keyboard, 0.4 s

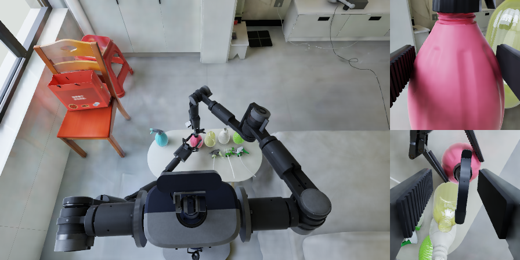R -18 1262 643, 1 100 -1, -39 1 92, 42. L -8 1398 662, 60 10 80, 80 -1 -60, 68. Camera 1497, -1 89 46, 100 1 0

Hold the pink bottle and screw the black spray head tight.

R> z2 L> a2 r1 s10 x21
